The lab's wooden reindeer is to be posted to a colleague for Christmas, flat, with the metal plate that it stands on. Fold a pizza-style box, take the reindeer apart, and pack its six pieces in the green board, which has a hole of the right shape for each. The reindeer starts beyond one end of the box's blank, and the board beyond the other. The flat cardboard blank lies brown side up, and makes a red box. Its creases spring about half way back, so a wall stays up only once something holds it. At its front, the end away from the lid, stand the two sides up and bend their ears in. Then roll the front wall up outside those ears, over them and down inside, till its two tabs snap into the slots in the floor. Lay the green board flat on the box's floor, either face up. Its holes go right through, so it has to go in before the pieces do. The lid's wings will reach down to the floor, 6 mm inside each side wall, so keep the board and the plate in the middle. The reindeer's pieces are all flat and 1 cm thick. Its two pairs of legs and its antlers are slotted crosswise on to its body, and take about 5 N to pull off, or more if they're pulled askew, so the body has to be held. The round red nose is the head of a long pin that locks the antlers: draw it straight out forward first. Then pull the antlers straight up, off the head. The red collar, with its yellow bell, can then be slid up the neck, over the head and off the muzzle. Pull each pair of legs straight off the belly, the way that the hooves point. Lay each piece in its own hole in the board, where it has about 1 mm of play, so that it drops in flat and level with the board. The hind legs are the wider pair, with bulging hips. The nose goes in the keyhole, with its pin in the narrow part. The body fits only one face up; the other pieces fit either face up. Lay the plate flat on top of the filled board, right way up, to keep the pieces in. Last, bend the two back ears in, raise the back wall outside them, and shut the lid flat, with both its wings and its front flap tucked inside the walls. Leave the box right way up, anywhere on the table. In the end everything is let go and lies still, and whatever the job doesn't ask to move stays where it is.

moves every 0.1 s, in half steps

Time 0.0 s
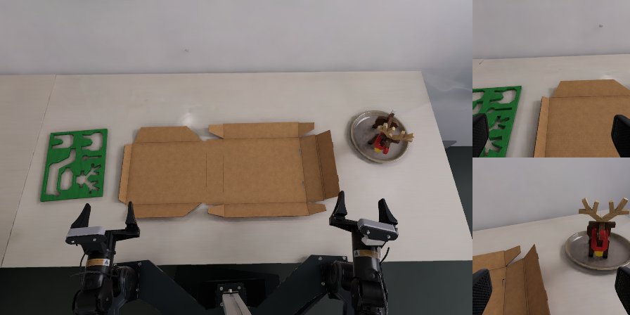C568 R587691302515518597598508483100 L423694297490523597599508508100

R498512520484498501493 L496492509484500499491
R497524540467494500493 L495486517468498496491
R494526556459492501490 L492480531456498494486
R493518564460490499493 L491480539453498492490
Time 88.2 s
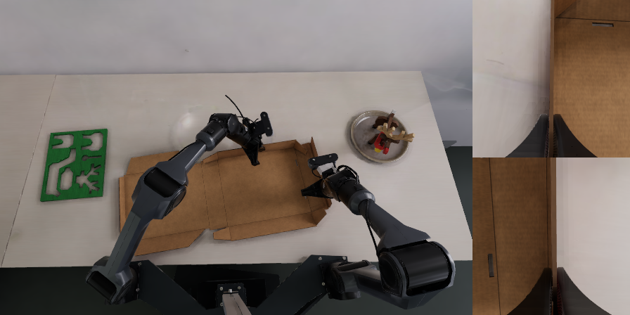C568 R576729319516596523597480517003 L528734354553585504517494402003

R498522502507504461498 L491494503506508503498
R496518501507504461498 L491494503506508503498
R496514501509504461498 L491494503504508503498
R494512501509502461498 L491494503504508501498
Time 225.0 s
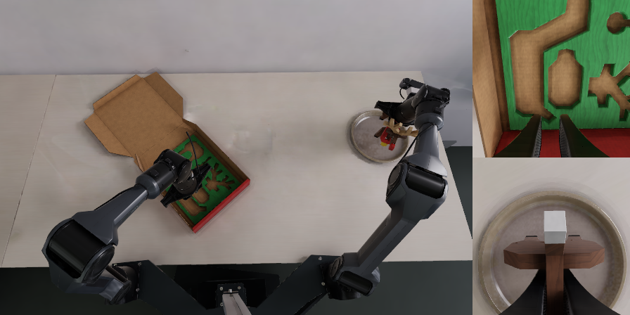C568 R632716372512596526591501458010 L472720312505600499574497567014

R500484502 L498494500
R498484502 L498494500
R500484502 L498494500
R500484502 L498494500
R498484502 L498494500
R498484502 L498494500
R500484502 L498496500
R500484502
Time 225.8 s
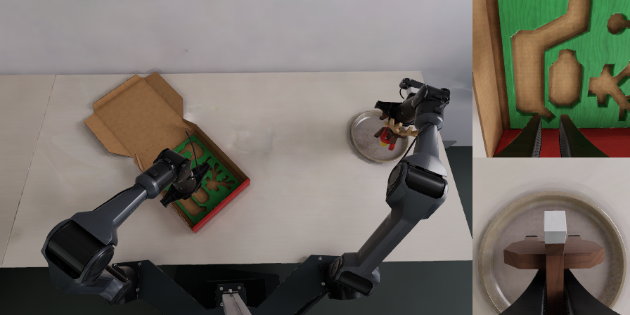C568 R632716372512596526591501458010 L472719312505600498574498568014

R498484502
R498484502
R498484502
R468484498507498505491 L517492505501508494500
R438486495510496512491 L533484510504516489500
R416488495511494518491 L547480512509524483500
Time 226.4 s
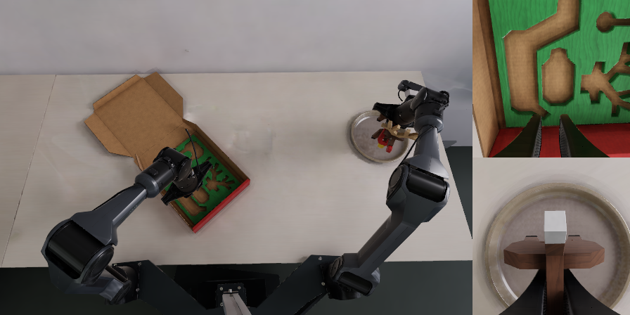C568 R628715370508596528591505458010 L474717313507600500576495565014

R430488504510494514491 L537488507506520487500
R426488503510492514491 L541486507507520485506
R421488500511492516491 L549482511509522483506
R409488498513492519491 L558478516512526480500
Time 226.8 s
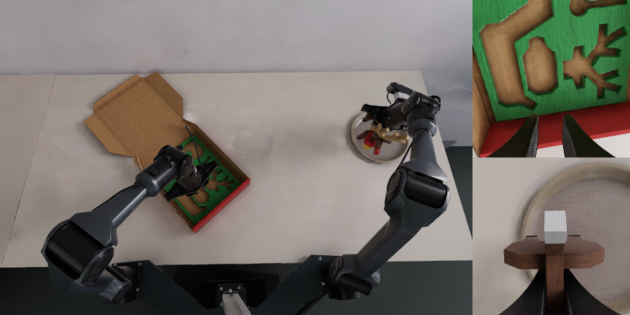C568 R617716369498595531591515461010 L479715314514599501582488556019

R429488501510492514491 L547484512509520483500
R426488503510492514491 L547486512509520483500
R421488500511492516491 L550486513509522483500
R407488498513492519491 L558482516511526482500
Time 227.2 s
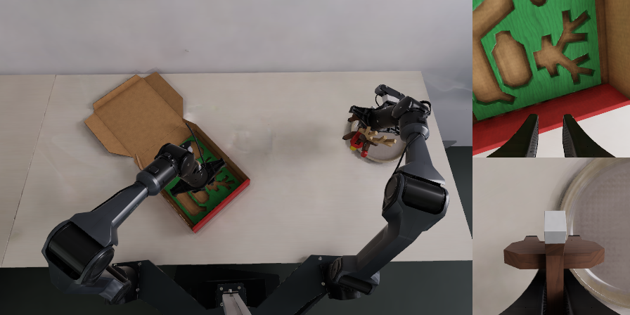C568 R605716368489593535590524465010 L485712316523597503586479547019

R429488500510494514491 L547490512509520485500
R429488500510494514491 L547490512507520485506
R423488498511492516491 L549490513507522483506
R407490496513492521491 L556486514509524481500
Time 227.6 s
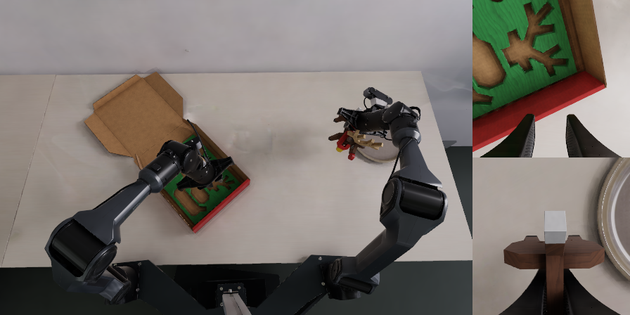C568 R593716367479590538589534468010 L492709318531595504588470536025

R427488499509492516491 L545490512509518485500
R427488499509492516491 L547490512509518485500
R421488498509492516491 L550488513509522483500
R407490496511492518491 L558484514509526481500
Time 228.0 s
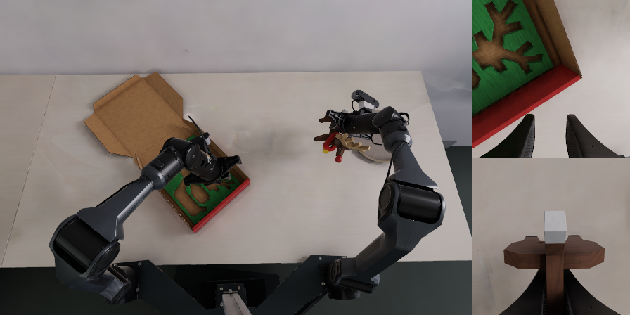C568 R582716366470586540586543473010 L498706320538592504589462525025

R427488497510494514491 L547490512509520485500
R427488497509494516491 L547490512509518485507
R421488496511494518491 L549488513509520483507
R410490494513492521491 L556484514511524482500
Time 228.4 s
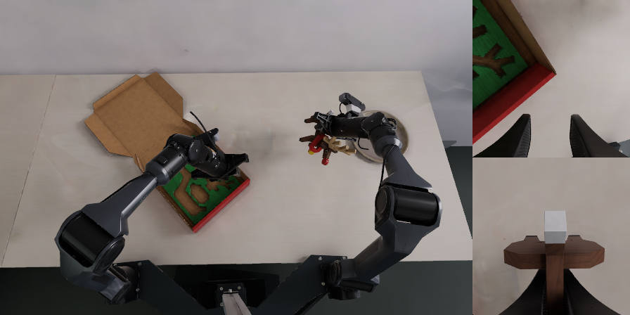C568 R570716365461582543583551477010 L504704321546589503588454514031

R428488495509492516491 L545488512509518485500
R428488495509492516491 L545488510509518485500
R422488494509494518491 L549488511509520483500
R410488492511492520491 L557484512509526481500
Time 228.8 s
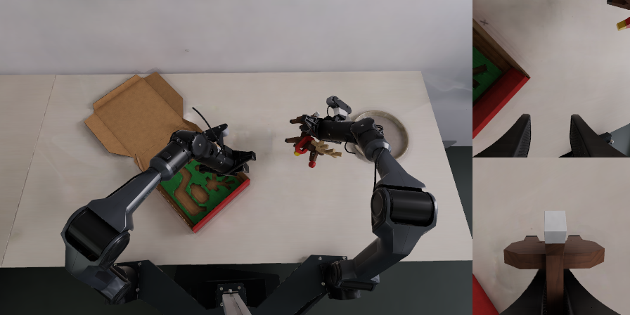C568 R558716364452576544578560482010 L511701324553585502585447502031

R428488493509494516491 L545490508507520485500
R426486493509492516491 L544490506506520487507
R420486494511492518491 L548488506507522485507
R408486492511492520491 L554484508507526483500
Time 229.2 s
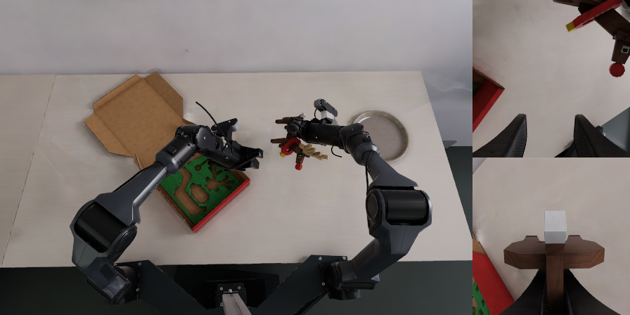C568 R547715363445569546573567487010 L517698326560580500580441491038

R426488493507494516491 L542488503504520487500
R456492494504496511491 L554488504507524483500
R480496496501498504491 L566486508510530479500
R490498498 L558488504507526481500
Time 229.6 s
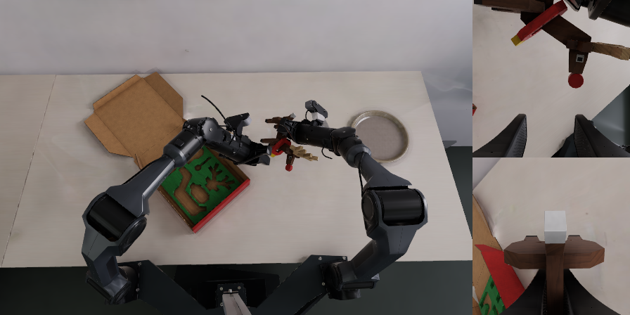C568 R541714363441565547570570490010 L525695328566575495572435478038

R492500497 L553502499504520487500
R492498497 L550514495504514491500
R492498497 L540516495501510494500
R492498497 L536520492501506496500
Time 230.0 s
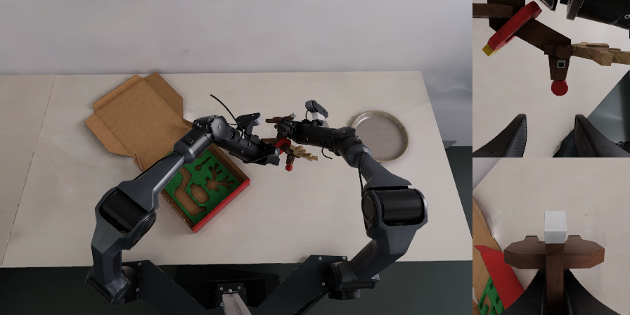C568 R541714363441566548571570490010 L531697328569572492568432472038

R492498497 L532520493
R492498497 L531522495
R492498497 L527516499
R492498497 L524514502
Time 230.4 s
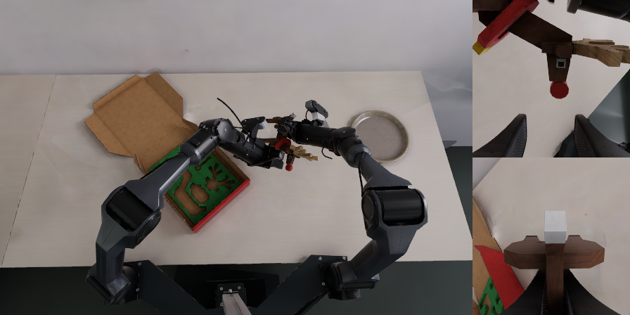C568 R541714363441566548571570490010 L533699327568572490568432472038

R492498497 L522512504
R494500497 L524514502
R496498497 L524514500
L526516501
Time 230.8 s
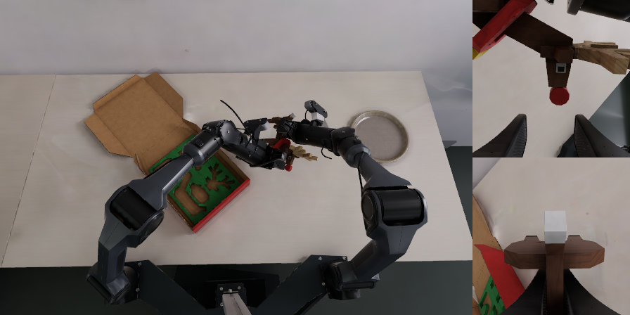C568 R540714363441565547570570491010 L535701327568572490568432472038

L522512502
L518508503
L514504502
L514502502
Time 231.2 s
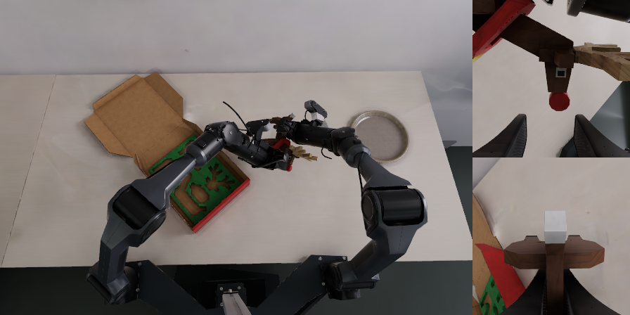C568 R540714363441565547570571491010 L537702327569572491568432472038

L510502502
L508502501
L508502501
L506502501
L506502501
L506502501
L506502501
L506502501
L506502501
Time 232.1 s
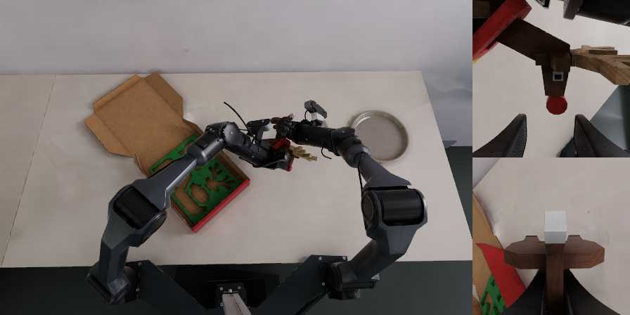C568 R540714362440565547570571491010 L537702327569572491567431471038

L504502499
hold
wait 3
L510504500
L516508501
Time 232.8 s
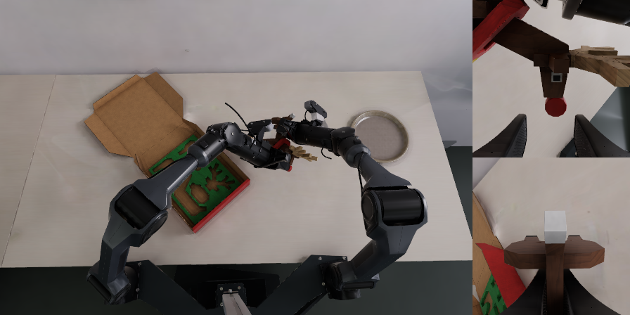C568 R540714362440565547570571491010 L539703327569571491567431471038

L520510500
L518510501
L516510501498500500500
L512508502
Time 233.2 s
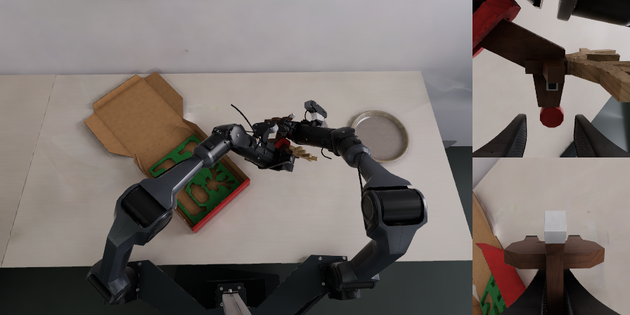C568 R540714362440565547570571491010 L542705327569571491566431470038

L510508500
L510508500
L510506500
L506504501
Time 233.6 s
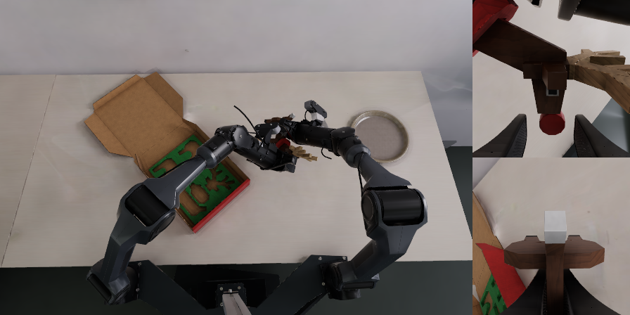C568 R540714362440565547570571491010 L543706326569571490566431470038

hold
hold
hold
L500498502498498500462
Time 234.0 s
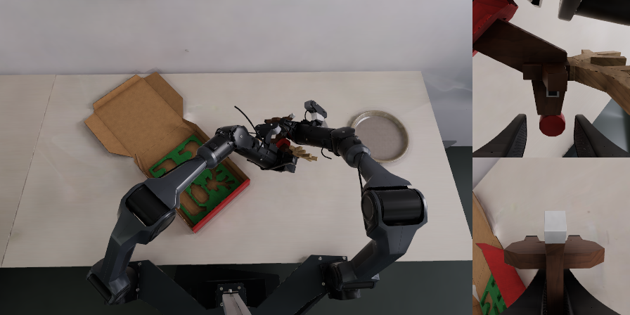C568 R540714362440565547570571491010 L543706327569571490566431471031

L500498502498498500462
L500498500498498500477
L500500500500500500482
L500500500500500500482
L500500500500498500482
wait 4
L496502491
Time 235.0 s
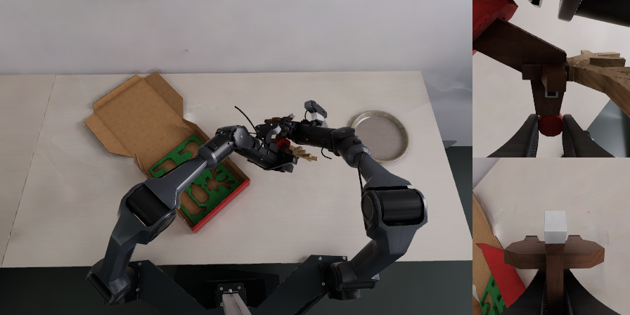C568 R540714362441565547570571491010 L543706326570571491567431472019

L491504480
L489506470
L488506463
R503500505 L488508455500506502490
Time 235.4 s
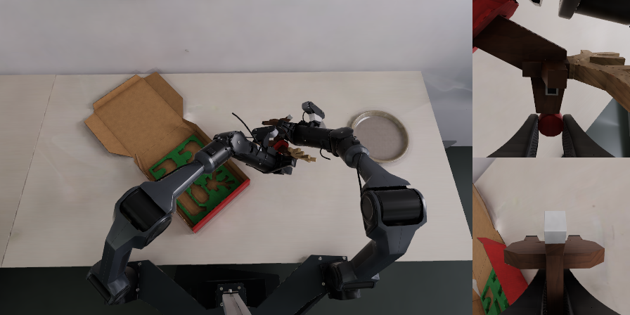C568 R538714361439565545570571492010 L543706325571570495567430474019

R508500510 L486508451500508502490
R512500510 L487510447497510504490
R518500513502506498491 L487510445497514504490
R521500518502508498491 L490512443495514505490
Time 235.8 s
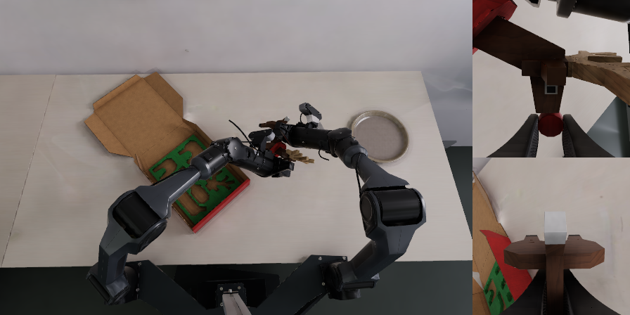C568 R536714359436565542569572494010 L541706323572569498567430475019

R525498521504510499491 L491512446495516505490
R526498523505510497491 L492512444495516505490
R528498525505512497491 L492514440493516505490
R530498528505512497491 L491512437493516505490
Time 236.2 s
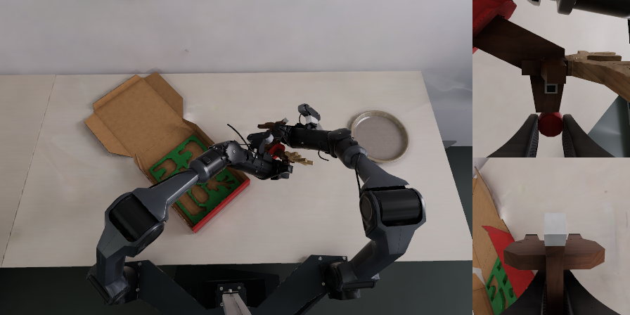C568 R535714358435564541569573495010 L540707322572569500567430474019

R534498528505514495491 L492512433491518506490
R535498531505514495491 L495512436491518506490
R537498533505516495491 L496510440489518506490
R533498530505514495491 L497508449491516504490
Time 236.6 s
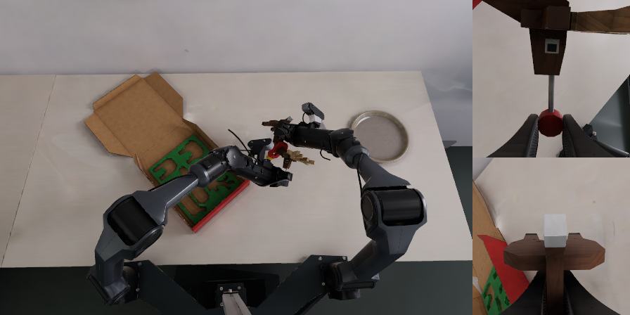C568 R538715361439565545569571491010 L540708316571571495567431473019

R513496517502506498491 L497500471496510501490
R502496511 L497496483498508502490
R503496509 L497496483498508502490
R503496509 L497498483498506502490
R503496509 L499496486498506502490
R501496508 L499498486498506502490
R501498508 L499498486498508502490
R501498508 L497498485498508502490
R501498508 L497498485498508502490
R501498508 L499498486498508502490
R501498508 L499498484498508502490
R501498508 L497498483498508502490
R501498508 L497498485498508502490
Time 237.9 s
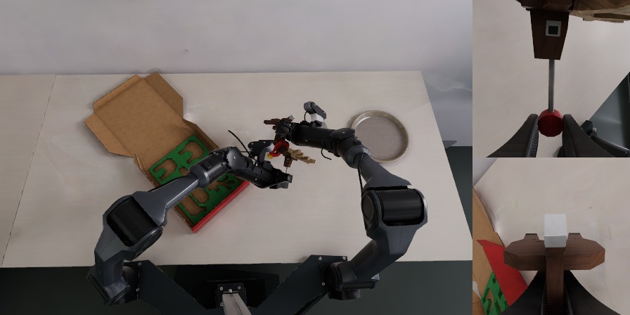C568 R539714362439565546570571491010 L540708315571571494567431473019

R501498506 L499498486498508502490
R501500504 L499498484498508502490
L499500484498508502490
L499500484498508502490
L470506495502512511490
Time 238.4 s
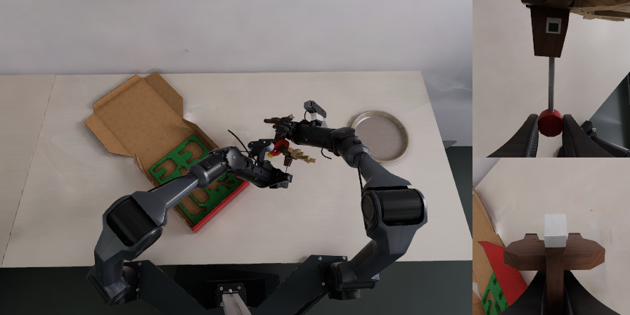C568 R539714362439565546569571491010 L540708315570571494567431473019

L442512504505518519490
R502504500 L427514511508522524490
R500506498 L413514521507520528490
R500506498 L410512527509520528490
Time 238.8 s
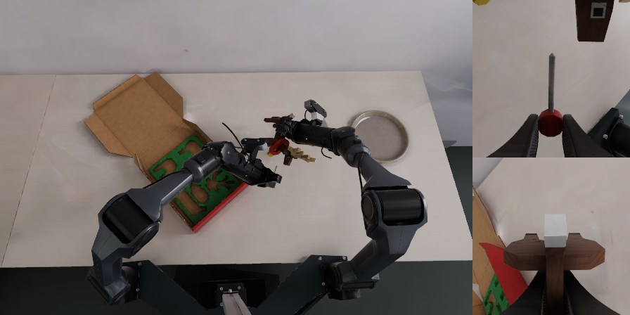C568 R539713363439564547569572491010 L529712317560579490572441464019

R500504498 L414510525510520526490
R496502479490504500491 L414510525510520526490
R489498459480510500491 L412510525511522528490
R487496447473514501491 L414510525509522528490
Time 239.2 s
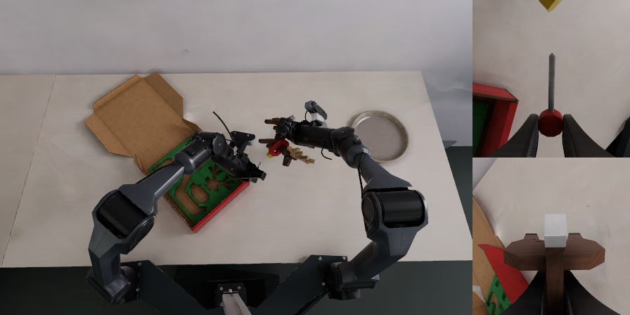C568 R539713360441567545568571483010 L516714322548587490576453455019

R481492438471514501491 L412510527509522528490
R481492434469514501491 L408512526509520528490
R483494436471514501491 L410512525509520528490
R483494436471514501491 L410514527509520530490
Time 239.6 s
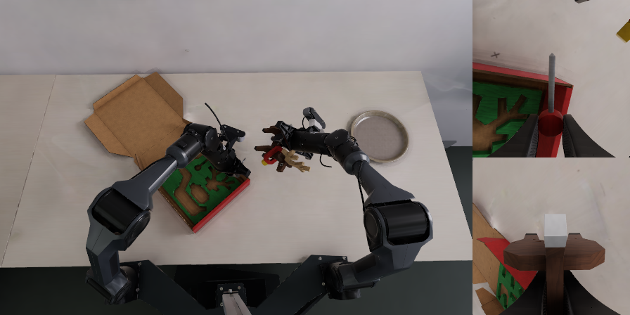C568 R536711352444573539564568466010 L504717327534594491577467446019

R481494434469514503491 L408514526509520530490
R483494434469514503491 L410512527509520528490
R482496430469514503491 L408514528507520530490
R480498427467514502491 L406514528507520532490
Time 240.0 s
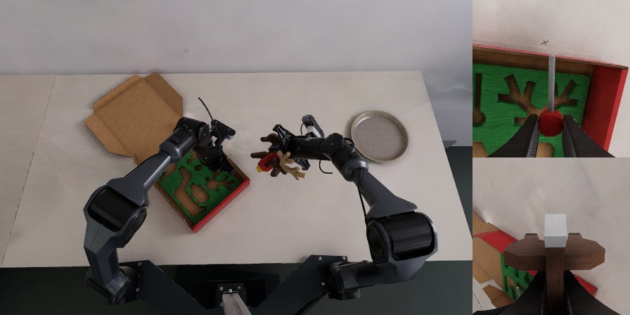C568 R533710344446577533558563449010 L491719332520598495575481437019

R482498430469512503491 L408516524507518530490
R481498425465512502491 L410526527507518530490
R482500422463514504491 L408536524505518529490
R484502430469512503491 L422536518503514527490
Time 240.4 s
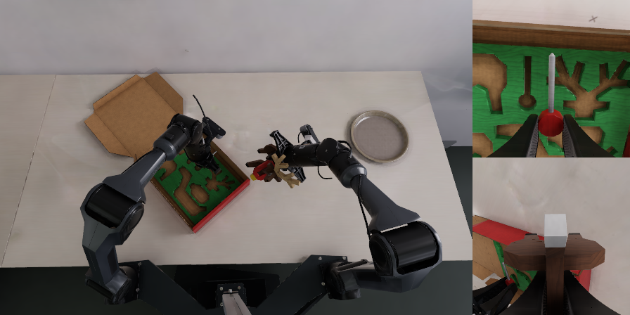C568 R530709334446581524551554433010 L478722336506600499571495429019

R483504424465514502491 L443546512501510518490
R480506417461516501491 L464554508500506512490
R478508407455520502491 L477562502499504508490
R477510400453520504491 L482566501499502506490
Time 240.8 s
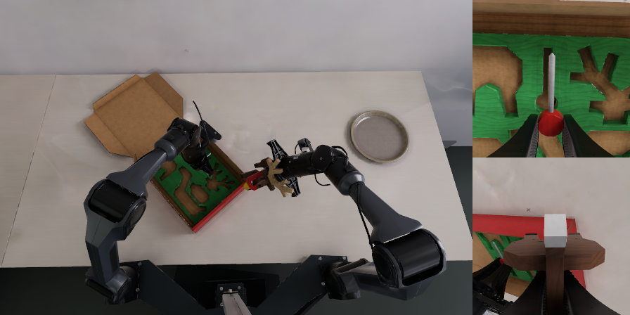C568 R526709323447583513542540418010 L474730338501600499569499428019

R477514402453522504491 L486546500
R479516403453522504491 L488526500
R479516403453522504491 L488510500
R477516402452522506491 L488506498
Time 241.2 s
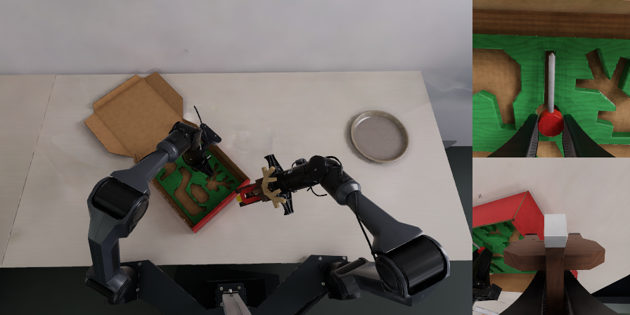C568 R523711310446584500530519406010 L474734338501600500569499428019

R476516406454520506491 L486506498497502506490
R478514417459518505491 L487506496497502506490
R482510428465516504491 L489506496497502506490
R489506449477510502491 L489506496
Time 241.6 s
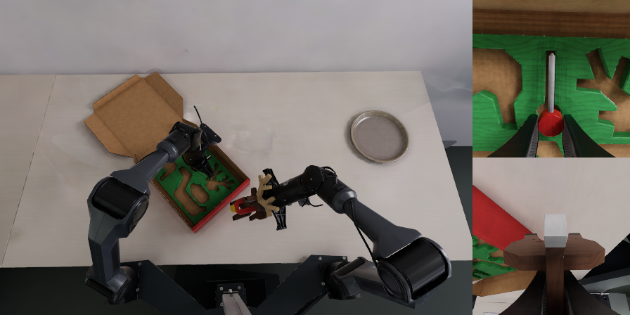C568 R519713299443582490518501402010 L474734338501600500569499428019

R492506456481506503491 L489506496
R493506458483506503491 L489506496
R495506459481506503491 L489506496
R495506460484504501491 L491504496
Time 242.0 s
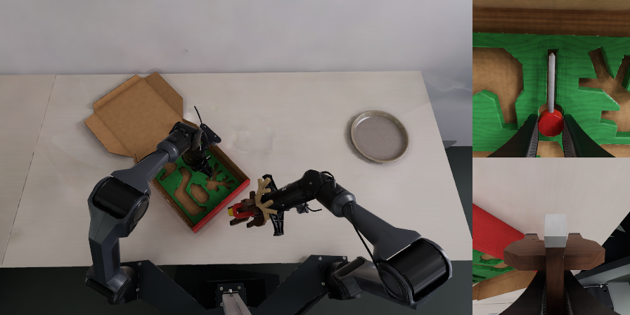C568 R518714295441580487514494401010 L473734338500600500569500427019

R496504463486504501491 L492502497
R496506463486502501491 L496500499
R496506463486502501491 L496500499
R496504465486502501491
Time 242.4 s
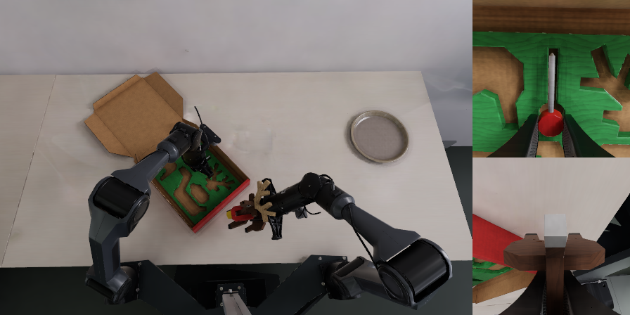C568 R517714292440579484511489401010 L473734338500600500568500427019

R497504471490502500491
R500502476492500501491
R502502480494498499491
R503502482
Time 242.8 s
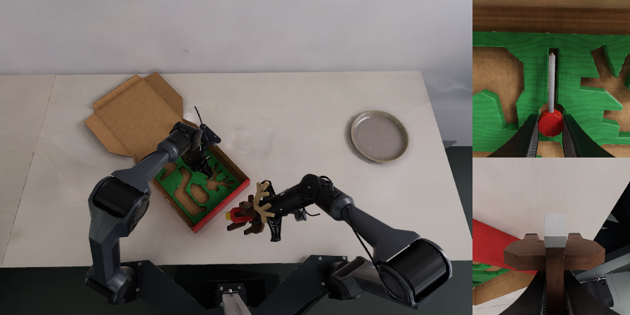C568 R516714291440578483510486401010 L473734338499600500568500427019

R503502482
R503502482
R503502482
R503502482
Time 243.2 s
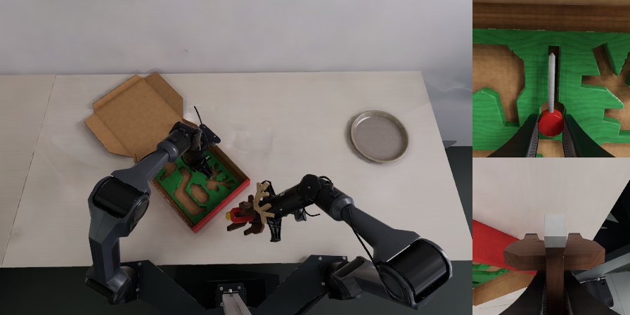C568 R516714291440578483510486401010 L472734338499600499569500427019

R503502484
R502502488
R501502494
hold
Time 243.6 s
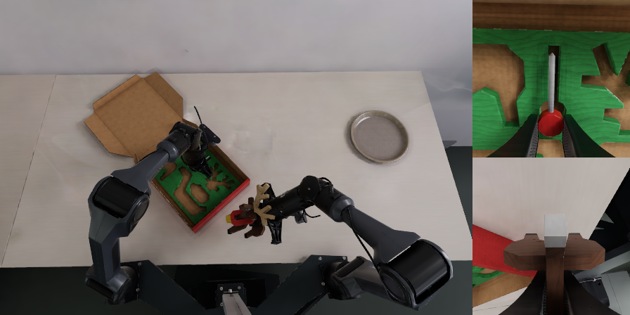C568 R517715289441578481511485402010 L472735338499600499568500427019

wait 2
L502504500
L502510502500502500490
L502514502
L504514503
L504512503
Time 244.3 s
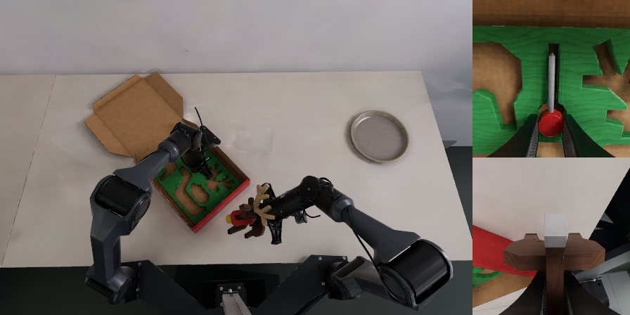C568 R517715289441578481511484402010 L472736337498600498568499427019

L504512503
L504508503
L504506503
L504506503
L504506503
L504506503
L504506503
L504506503
L504506503
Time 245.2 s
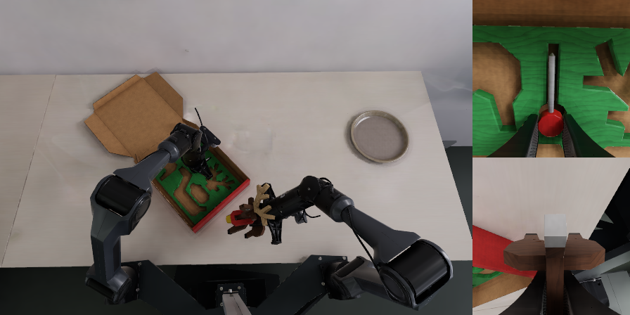C568 R517715289441578481511484402010 L472737337498600498568500427019

L502506502
L502504502
L501504504
L502504502
L502504502
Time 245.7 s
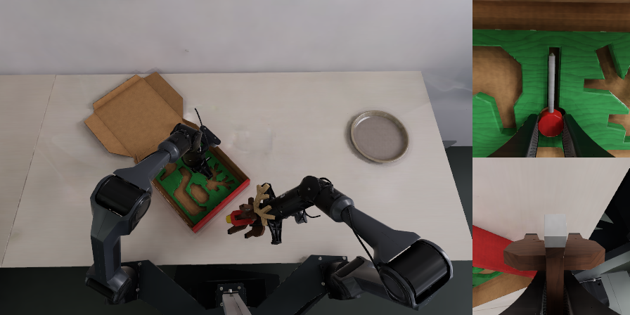C568 R517715289441578481511484402010 L472737338499600499568500427019

L500504500
L499502496
L499500496
L499500496
L499500496
L499500496
L499500496498500500514
L498498498498500500506
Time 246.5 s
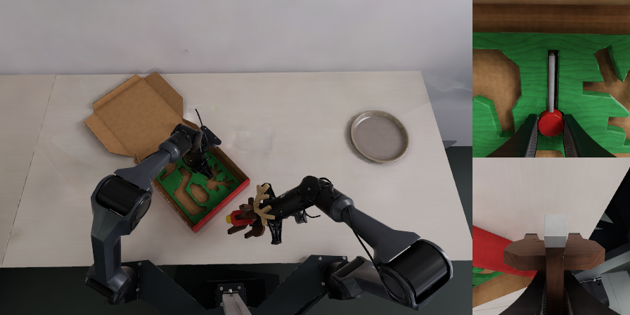C568 R517715289441578481511484402010 L473737338499600500568500426024

L498498498
L496496497
L499492496
L499490496
L499478496
L497466495
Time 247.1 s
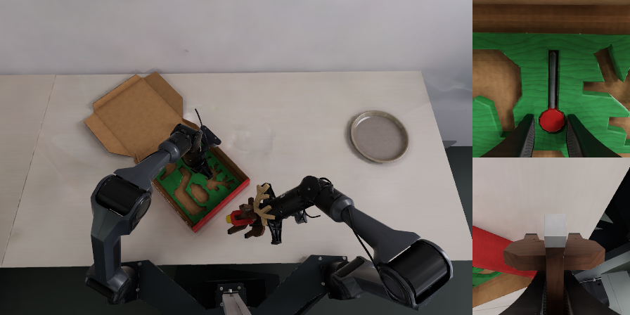C568 R517715289441578481511484402010 L472737338499600500567500426025

L498468498
L500470500
L500474502
L500478502
